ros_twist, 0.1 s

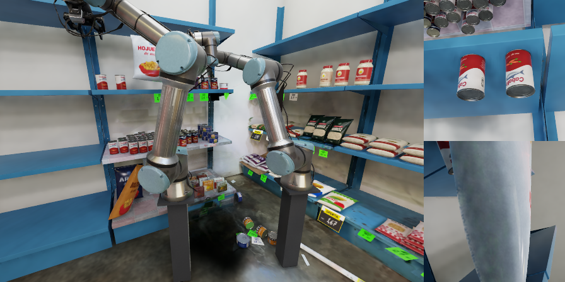R 405 356 1091, -2 100 -7, -93 1 37, 15. L 199 656 1051, 84 14 -53, -17 99 0, 66. Camera -771 231 794, 96 -12 -26, -13 -99 -1

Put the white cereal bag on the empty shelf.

right_twist: {linear: {x: 0.056, y: 0.007, z: 0.024}, angular: {x: -0.01, y: -0.13, z: -0.41}}
right_gripper: {position: 0.000}
left_twist: {linear: {x: 0.000, y: 0.000, z: 0.000}, angular: {x: 0.00, y: 0.00, z: 0.00}}
left_gripper: {position: 0.066}
